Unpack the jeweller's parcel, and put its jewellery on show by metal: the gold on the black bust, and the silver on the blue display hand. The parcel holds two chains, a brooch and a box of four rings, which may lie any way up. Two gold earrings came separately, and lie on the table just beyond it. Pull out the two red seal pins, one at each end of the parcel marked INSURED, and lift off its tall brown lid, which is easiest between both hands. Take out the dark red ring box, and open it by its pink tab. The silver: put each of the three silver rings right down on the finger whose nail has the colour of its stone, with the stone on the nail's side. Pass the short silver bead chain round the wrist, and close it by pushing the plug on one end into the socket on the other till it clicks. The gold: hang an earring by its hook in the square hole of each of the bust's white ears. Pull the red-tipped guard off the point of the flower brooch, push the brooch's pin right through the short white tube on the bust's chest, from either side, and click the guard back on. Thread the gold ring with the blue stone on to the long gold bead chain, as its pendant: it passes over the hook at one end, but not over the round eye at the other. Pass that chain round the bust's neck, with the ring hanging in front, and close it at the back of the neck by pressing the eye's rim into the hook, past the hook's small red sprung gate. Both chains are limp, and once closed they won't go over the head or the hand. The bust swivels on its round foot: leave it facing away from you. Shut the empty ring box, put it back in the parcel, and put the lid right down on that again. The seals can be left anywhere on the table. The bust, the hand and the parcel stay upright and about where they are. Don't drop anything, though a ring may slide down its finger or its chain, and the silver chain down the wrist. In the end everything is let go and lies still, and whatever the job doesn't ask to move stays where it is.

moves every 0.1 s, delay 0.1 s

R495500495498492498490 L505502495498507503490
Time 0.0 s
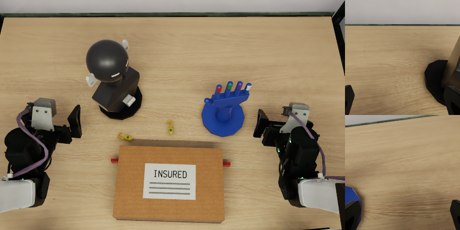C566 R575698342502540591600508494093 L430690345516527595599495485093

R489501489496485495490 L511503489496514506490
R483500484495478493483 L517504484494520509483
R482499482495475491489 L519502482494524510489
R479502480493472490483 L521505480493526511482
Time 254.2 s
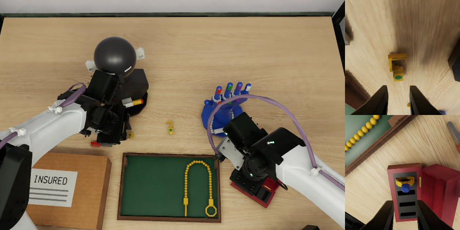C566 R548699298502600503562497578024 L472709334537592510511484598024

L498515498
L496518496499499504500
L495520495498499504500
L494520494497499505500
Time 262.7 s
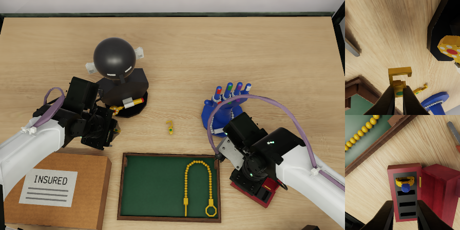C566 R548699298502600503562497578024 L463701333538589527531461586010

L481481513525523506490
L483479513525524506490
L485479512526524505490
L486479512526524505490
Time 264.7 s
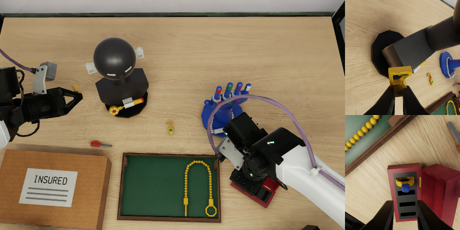C566 R548699298502600503562497578024 L443681349566555551574438472010

L504477515530525504490
L504478514530524504490
L505479511529524504490
L505481509528524504490
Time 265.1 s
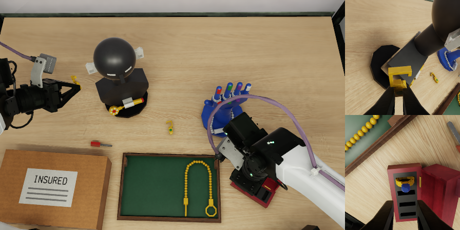C566 R548699298502600503562497578024 L442678353573547549568450446010

L506482508528524503490
L506483507527524503490
L507485506526524503490
L507485505526524502490
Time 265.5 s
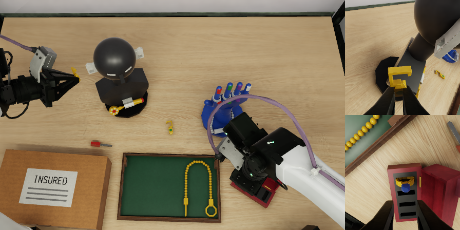C566 R548699298502600503562497578024 L442675357581540544557468425010

L507486504525523502490
L507487502524523502490
L511489502523523501490
L515490502521522501490
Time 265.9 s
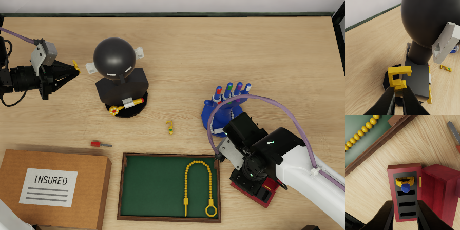C566 R548699298502600503562497578024 L442673361586536535542488410010

L515493497515517500490
L519496493509513499490
L520496492505509498490
L521495495503508497490
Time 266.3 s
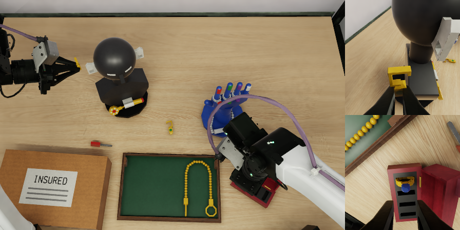C566 R548699298502600503562497578024 L443674362589536530532498405010

L520496498503506497490
L518496499502506497490
L517497499502505497490
L516497500502504497490
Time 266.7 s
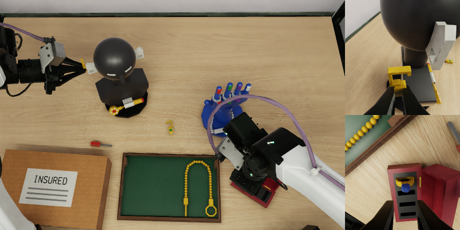C566 R548699298502600503562497578024 L447674362590536527529499404010

L513496499502504497490
L511495499502503497490
L509496498501503497490
L508496499501503497490
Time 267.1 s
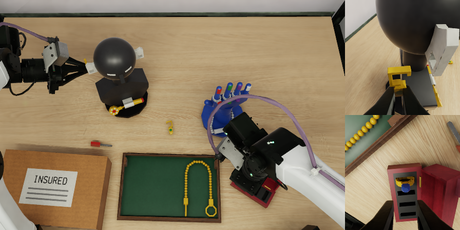C566 R548699298502600503562497578024 L448674362590536526527500404010

L508496498501503497490
L508496498501503497490
L508495498501502497490
L506494498501502497490
L503496499
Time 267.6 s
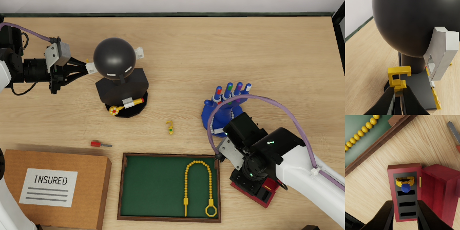C566 R548699298502600503562497578024 L450674362591534524525500403010

L501497500
hold
hold
hold
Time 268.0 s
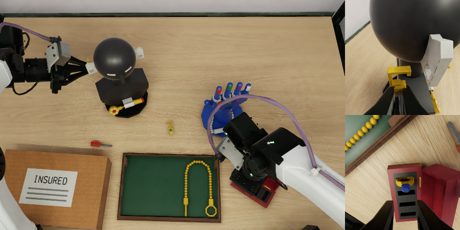C566 R548699298502600503562497578024 L451673362592533523525500403010

hold
L500500498
L501499495500501500490
L502499492500502500490
L503499490500503500490
L503499490
L502499492
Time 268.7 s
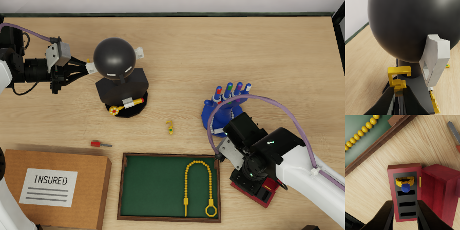C566 R548699298502600503562497578024 L451673361592532523524500403010

L502499494
L502498495
L502498495
L501498495
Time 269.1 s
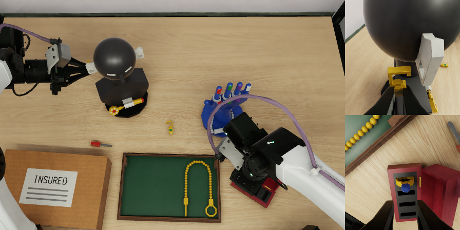C566 R548699298502600503562497578024 L451674361592532522523500403010

L501498496
L501498497
L501498498
L500497499
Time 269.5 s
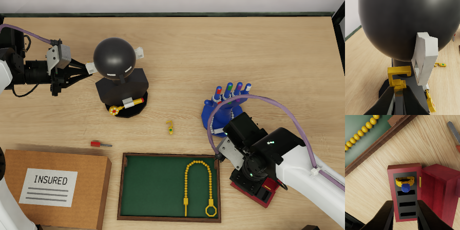C566 R548699298502600503562497578024 L451674360592533521522499403010

L500498499
L500498499
L500498500
L500498500
hold
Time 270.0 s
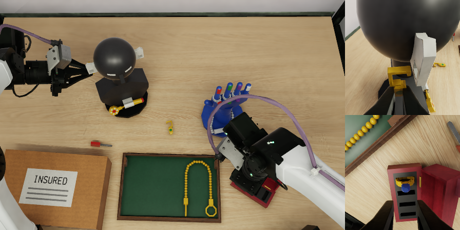C566 R548699298502600503562497578024 L451673360592533521522499403010

hold
hold
hold
hold
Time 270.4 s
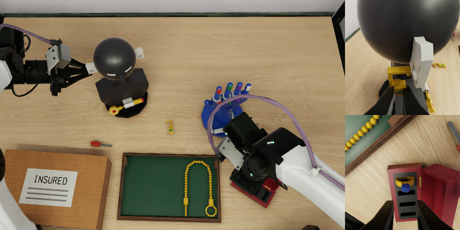C566 R548699298502600503562497578024 L451673359592532521522500402010

hold
L501501497500501500490
L502502494
L503502492499503500490
L504502492
L503501494
L502500497
hold
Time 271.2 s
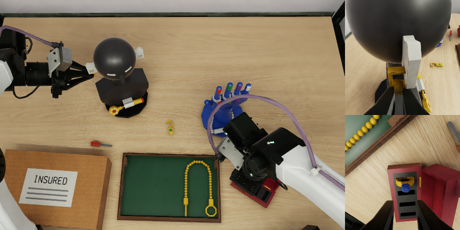C566 R548699298502600503562497578024 L452673358593533519520500402010

hold
hold
hold
hold
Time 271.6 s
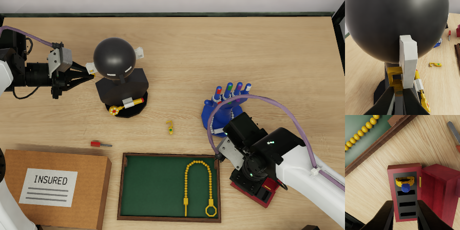C566 R548699298502600503562497578024 L452673357593533519520499402010

hold
L500499502
hold
hold
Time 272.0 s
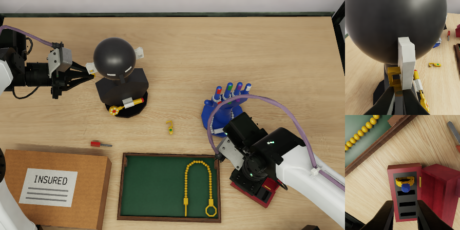C566 R548699298502600503562497578024 L452673357593533518520500402010

hold
L501502499
L502502496500502500491
L502503495
L502503495
L501503497
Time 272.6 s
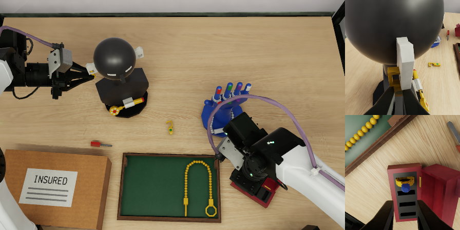C566 R548699298502600503562497578024 L453673356593533517518500402010

L501506499
L500509499
L500510500
L500510500
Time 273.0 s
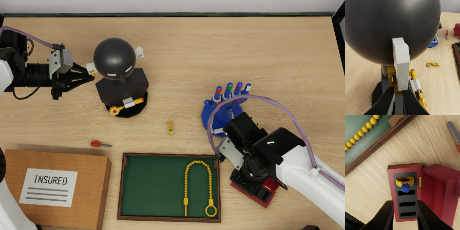C566 R548699298502600503562497578024 L453673356593533517518501402010

L500509500
L500509500
L500509499
L500509499
L500508499
L500507498
L500505498
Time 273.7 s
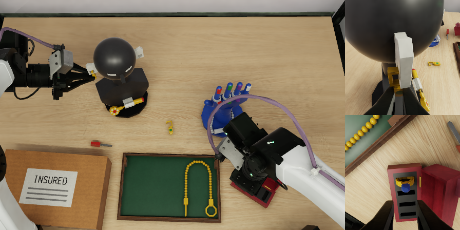C566 R548699298502600503562497578024 L453674356593532517518501402010

L500504498
L500504499
L499502499
hold
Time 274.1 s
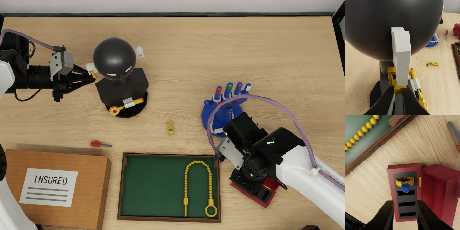C566 R548699298502600503562497578024 L453675356593532517518500402010

hold
L499501500499500502527
L499501500499500502527
L499501500499500502524
hold
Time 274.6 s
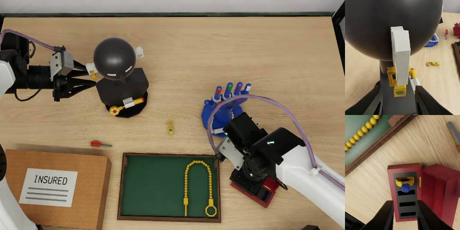C566 R548699298502600503562497578024 L453675356593532516517500402036

hold
hold
L500499502
L487493500502498500500
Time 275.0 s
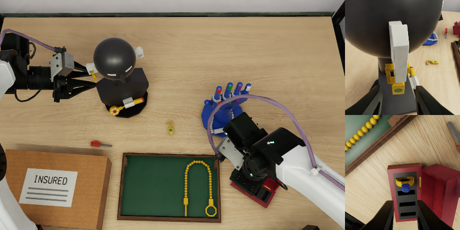C566 R548699298502600503562497578024 L453676355593533516517499402036

L475488498503495498500
L473476500502490499474
L473464503502485500474
L487449507501481502472
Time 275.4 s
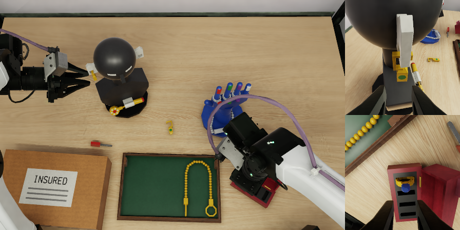C566 R548699298502600503562497578024 L447674356592534522524498403011

L499438511500478505489
L502451512500483504500
L501471511499488502500
L499493507497493500500
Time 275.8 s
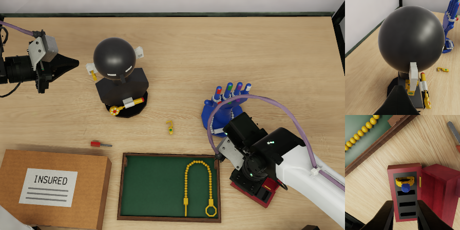C566 R548699298502600503562497578024 L448658358586537536537503407000

L497503506497495499500
L497502504499496499500
L497501503
L498501501
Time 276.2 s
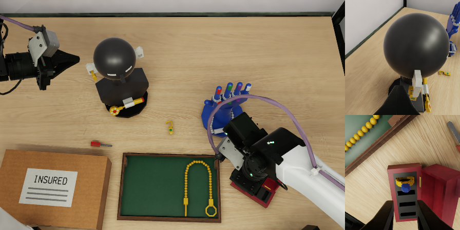C566 R548699298502600503562497578024 L447659359585538537540500409000

hold
L499497500
L499496499
L499496499
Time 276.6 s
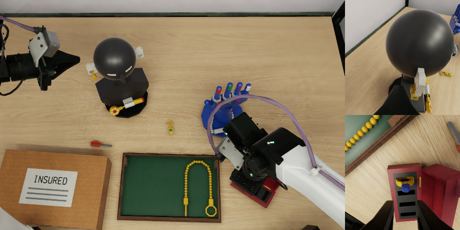C566 R548699298502600503562497578024 L447660359584537538542499409000

L499496498
L499497498
L499497498
L499498499
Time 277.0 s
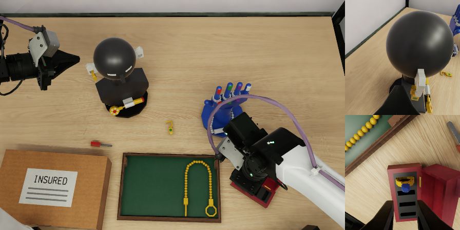C566 R548699298502600503562497578024 L447659359584537539542500409000

hold
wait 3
L509506502499501500500
L518510505
L521511500
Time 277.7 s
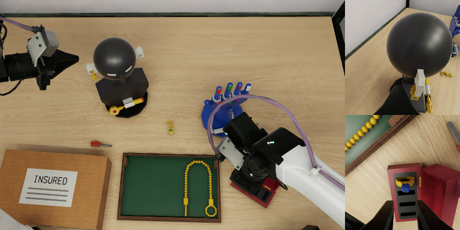C566 R548699298502600503562497578024 L447659359584537539542500409000

L521509495499498500500
L516504490500492500500
L511497489502486501500
L511491490503481501500
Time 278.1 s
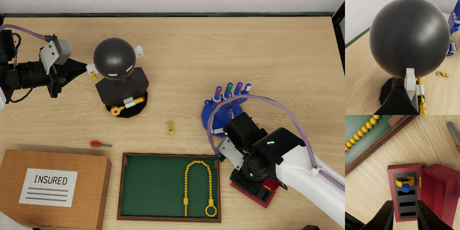C566 R548699298502600503562497578024 L452664355582539541546497411000

L512490492504478500500
L515492495503475499500
L516493497502472499500
L516492500502470498500
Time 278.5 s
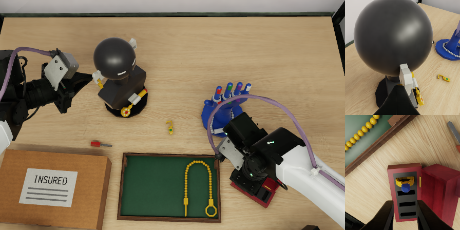C566 R548699298502600503562497578024 L457664348572540557562499422000

L514492503502469498500
L507492507503475498500
L504493510503476498500
L503493511503478498500
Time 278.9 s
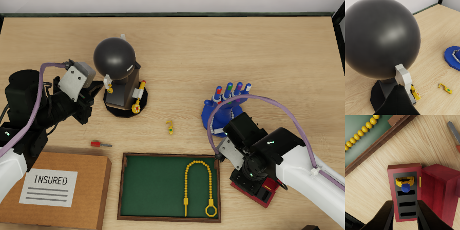C566 R548699298502600503562497578024 L462663346558541570577500436000

L504494508503479498500
L504493507503483498500
L503492507504484497500
L504492507504485497500
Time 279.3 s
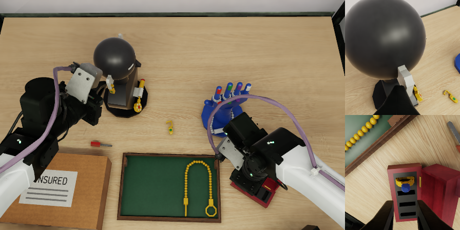C566 R548699298502600503562497578024 L464664346548542577585501447000

L506492506504485497500
L507491505504486497500
L504491506504489497500
L501491506504492497500
